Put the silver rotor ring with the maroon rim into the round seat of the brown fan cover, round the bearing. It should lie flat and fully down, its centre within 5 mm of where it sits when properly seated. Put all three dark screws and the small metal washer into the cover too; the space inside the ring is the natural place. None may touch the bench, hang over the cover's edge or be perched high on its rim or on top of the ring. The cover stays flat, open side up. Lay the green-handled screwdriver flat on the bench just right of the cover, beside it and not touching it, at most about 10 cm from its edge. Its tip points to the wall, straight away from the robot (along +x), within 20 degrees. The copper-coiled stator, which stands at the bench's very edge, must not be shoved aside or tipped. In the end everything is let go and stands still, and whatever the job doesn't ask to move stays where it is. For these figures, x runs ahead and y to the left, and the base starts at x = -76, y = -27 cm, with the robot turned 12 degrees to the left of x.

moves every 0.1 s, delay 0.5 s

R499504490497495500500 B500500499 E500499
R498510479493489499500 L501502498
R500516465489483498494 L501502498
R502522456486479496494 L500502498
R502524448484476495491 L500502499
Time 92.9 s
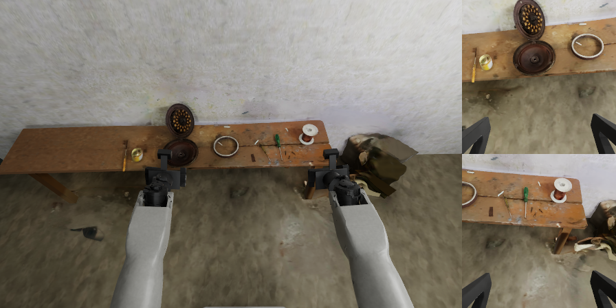C555 R589687360505563577599488504089e586653209 L446686360491562578599513501089e457653209 E500555

R502525443482473493495e579472485
R500527436481470492492e583465490
R501529430479467490495e586458495
R503532423478464487492e587453500
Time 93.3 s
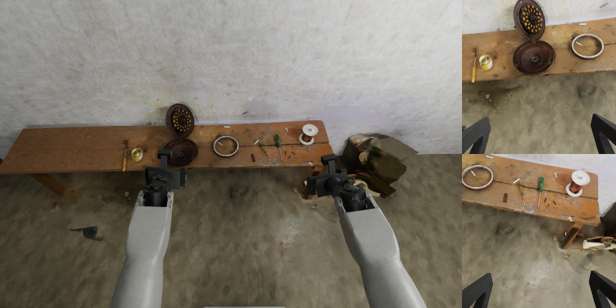C555 R587690352493569572597489520085e595651205 L446686360491562578599513501089e457653209 E500555

R504534416477462485495e586448506
R506536410476460482492e581446511
R508537405476458480494e575445517
R510538403477457477491e567447520
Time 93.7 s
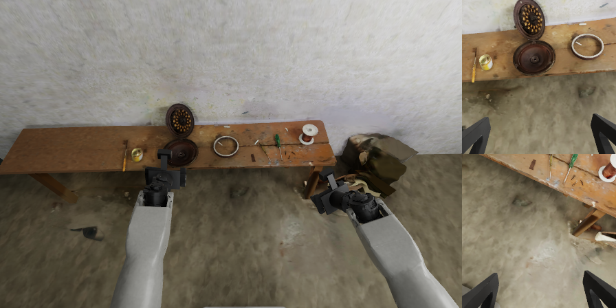C555 R585696338480580557588489547074e616645201 L446686360491562578599513501089e457653209 E500555

R512535405479457476495e557452523
R515531415483461476494e545460522
R516526427486467478500e532470518
R514516452492478484495e518482512
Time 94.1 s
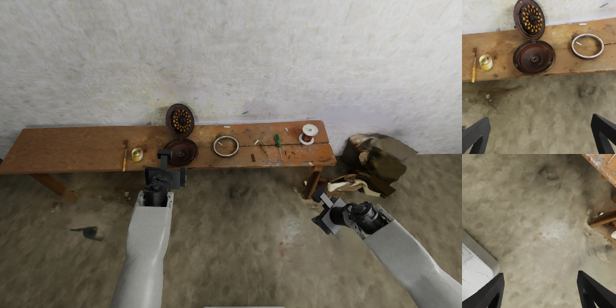C555 R582704320475590535568491573063e634635201 L446686360491562578599513501089e457653209 E500555

R510506480497489491500
R505500499500496496500
R503499501
R502500499
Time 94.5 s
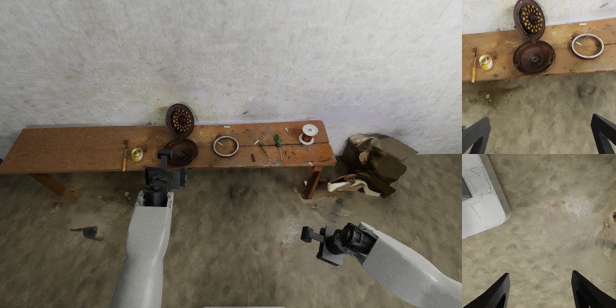C555 R582716291488599506528497596054e648624206 L446686360491562578599513501089e457653209 E500555

R502501498
R502501498
R502501499
R502500500
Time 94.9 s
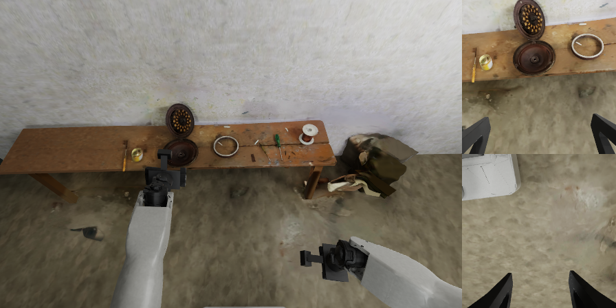C555 R584719282499600501512499599050e652620209 L446686360491562578599513501089e457653209 E500555

hold
B505501501
B510502502
B515503503
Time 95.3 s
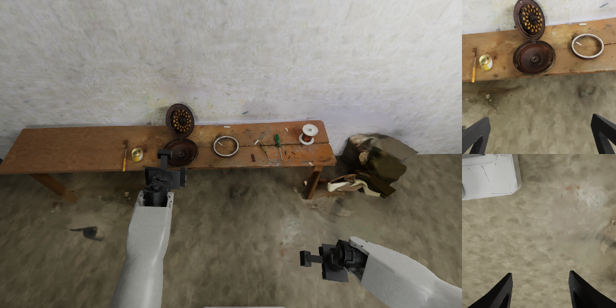C555 R584719281499600500512500599050e652620210 L446686360491562578599513501089e457653209 E500555

B518504504
B519504504
B519504505
B520504505
B520504504
B520505504
B520505504
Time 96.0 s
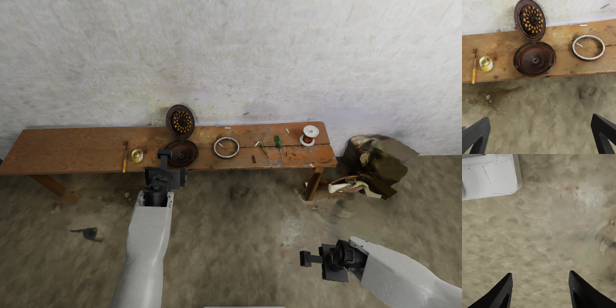C555 R580716285499600500511500599050e649616214 L442682363491562578599513502089e454650212 E500555

B520505505
B519504505
B519504505
B519504504
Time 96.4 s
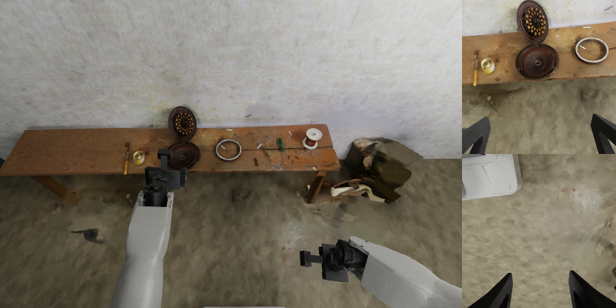C555 R577717283499600500511500599050e647618212 L439684361490562578599513502089e452651210 E500555

B519504504
B520504504
B520504504
B520505505
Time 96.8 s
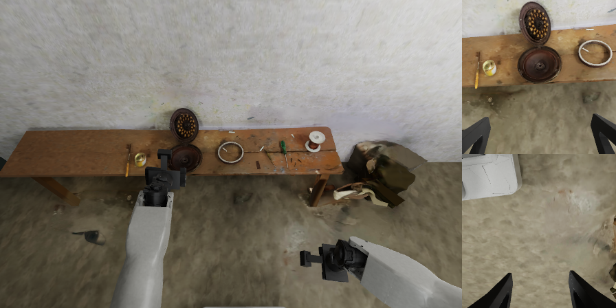C556 R577716281499600500511500599050e646617209 L439683359491562578599513501089e451651208 E500555

B520505505
B520505505
B520504504
B520504504
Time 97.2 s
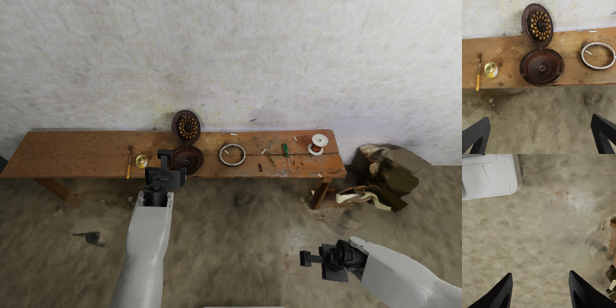C555 R579718283499600500512500599050e647619211 L442685361491562578599513501089e452652210 E500555

B519504504
B519504504
B519504505
B520504505
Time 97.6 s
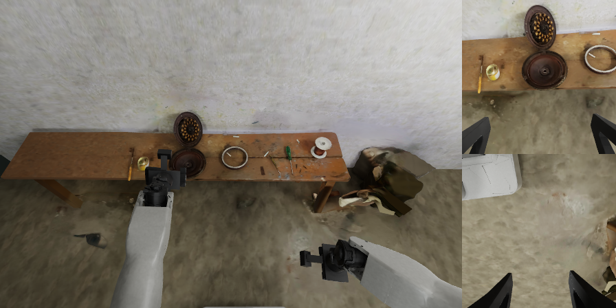C555 R583718279499600500510500599050e653619209 L444685356490562578599513503089e458652205 E500555

B520504504
B520505504
B520505504
B520505505
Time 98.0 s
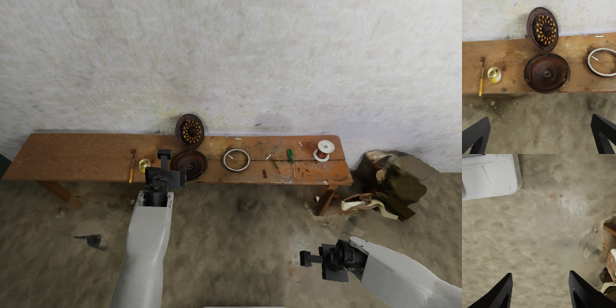C555 R579717283499600500511500599050e648618212 L442684361491562578599513502089e453651210 E500555

B519504505
B519504504
B519504504
B520504504
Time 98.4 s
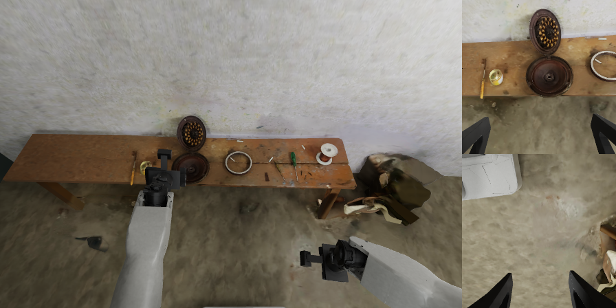C556 R576716283499600500511500599050e645617212 L438683362491562578599513501089e450650211 E500555

B520504504
B520504505
B520504505
B520505505
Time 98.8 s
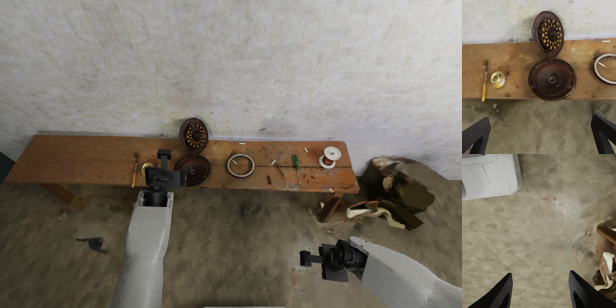C555 R580721282499600500513500599050e648622209 L444688362492562578599513500089e453655211 E500555

B520505504
B520505504
B519504504
B519504504
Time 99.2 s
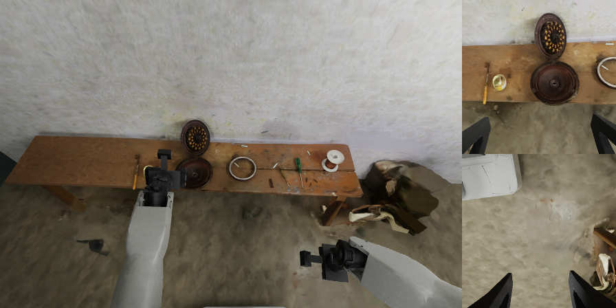C555 R581716283499600500511500599050e650616212 L444682361491562578599513502089e456650210 E500555

B519504505
B519504505
B520504504
B520504504
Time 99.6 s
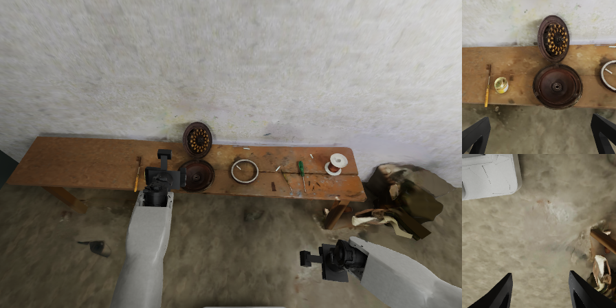C555 R580717279499600500511500599050e648618208 L442684358491562578599513501089e453651207 E500555

B520504504
B520504504
B520504505
B520505505
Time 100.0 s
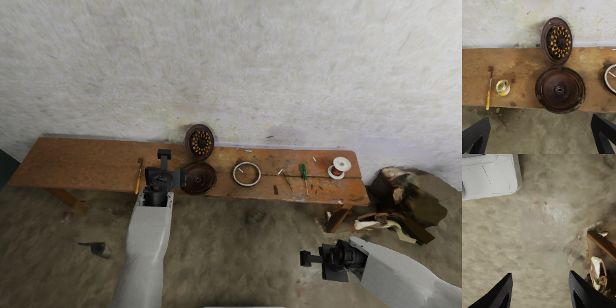C555 R579718281499600500511500599050e648619209 L441685359491562578599513502089e453652208 E500555

B520505505
B520505505
B519504504
B519504504
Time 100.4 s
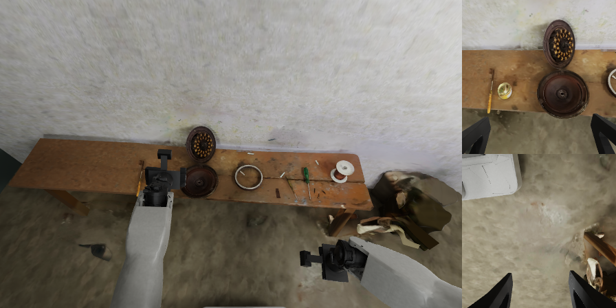C555 R582718283499600500511500599050e650619211 L444685362491562578599513501089e455652210 E500555

B519504504
B520504504
B520504505
B520504505
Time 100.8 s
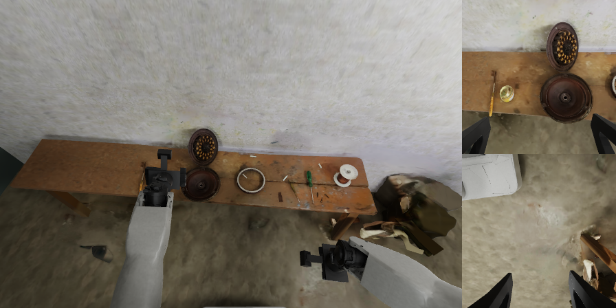C555 R581717287499600500511500599050e650618215 L444684365491562578599513501089e455651214 E500555

B520504505
B520504504
B520504504
B520504504
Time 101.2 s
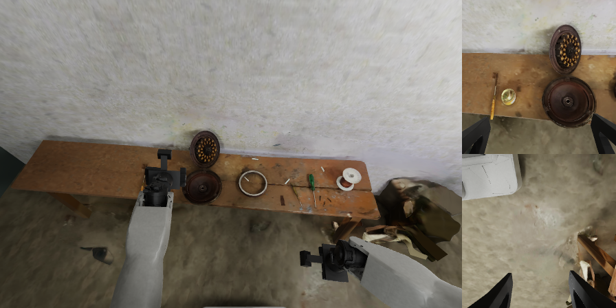C555 R577717283499600500511500599050e646618211 L440684361491562578599513501089e451651210 E500555

B519504504
B519505505
B519505505
B520505504
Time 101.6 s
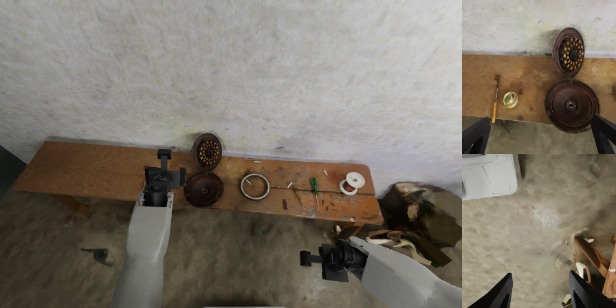C555 R577717280499600500512500599050e646617208 L440684359491562578599513501089e451651208 E500555

B520504504
B520504504
B520504505
B520504505
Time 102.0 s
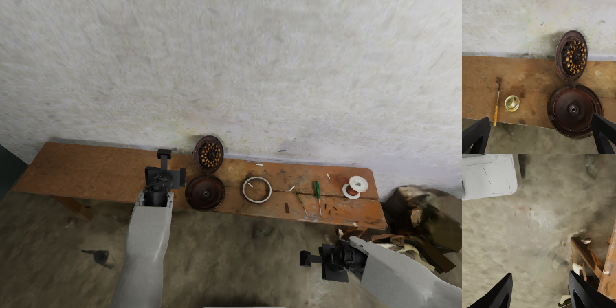C555 R579717284499600500510500599050e648618213 L440684360490562578599513503089e453651210 E500555

B520504504
B520504504
B519504504
B519504504
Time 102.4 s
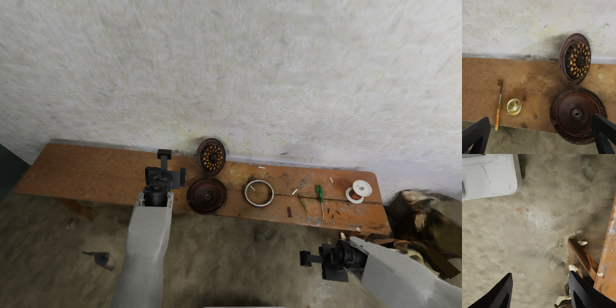C557 R575720279499600500511500599050e644621208 L437687356491562578599513502089e449654206 E500555

B519504505
B520504505
B520504504
B520504504
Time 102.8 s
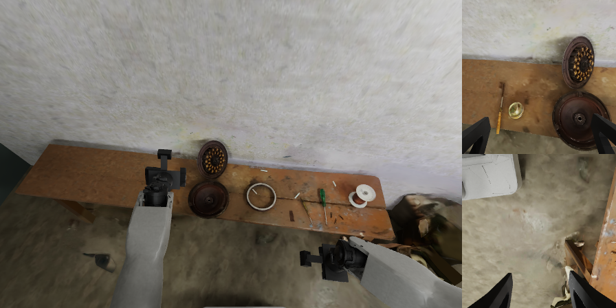C555 R577714283499600500512500599050e646614211 L440681362491562578599513501089e451648211 E500555

B520504505
B520504504
B520504504
B520504505
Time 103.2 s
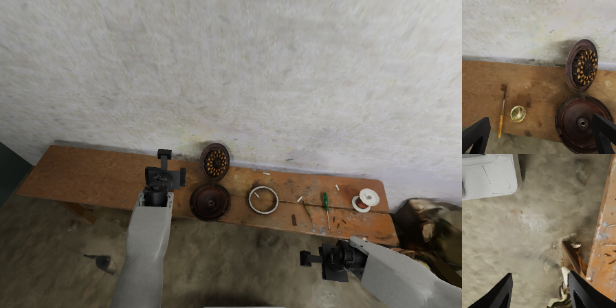C555 R580718283499600500510500600050e650619212 L441685359490562578599513503089e455652208 E500555

B519505505
B519505504
B519504504
B520504504
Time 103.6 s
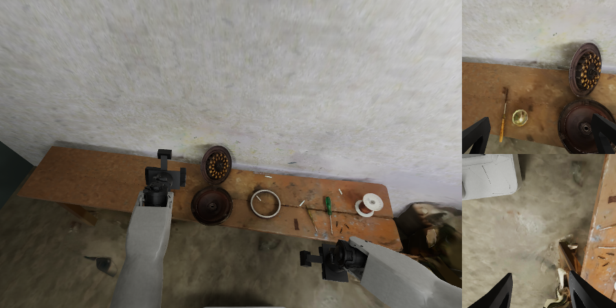C555 R576715279499600500512500599050e645615208 L439681358491562578599513501089e450649207 E500555

B520504505
B520504505
B520504504
B520504504
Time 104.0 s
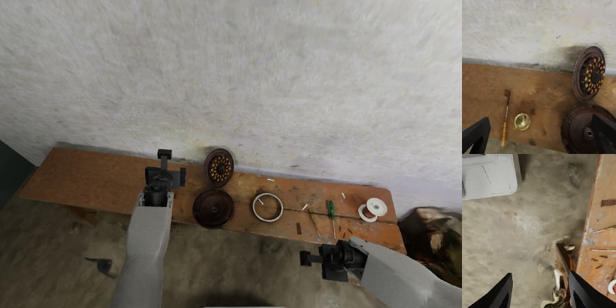C555 R578717284499600500511500599050e647618213 L441684363491562578599513501089e452651212 E500555

B520504504
B520504505
B520504505
B520504505
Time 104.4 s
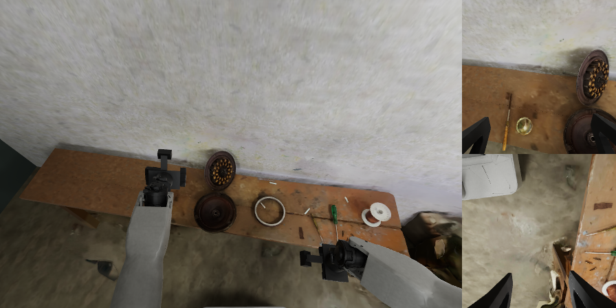C556 R578717283499600500511500599050e648618212 L440684360490562578599513502089e453652209 E500555

B519504504
B519504504
B519504504
B520504504
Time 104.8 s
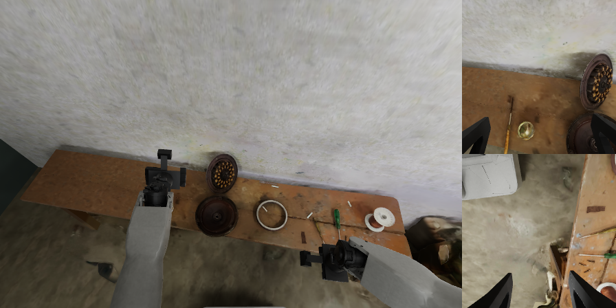C555 R579720283499600500512500599050e647621211 L442687363492562578599513500089e452654212 E500555

B520504505
B520504505
B520504504
B520504504
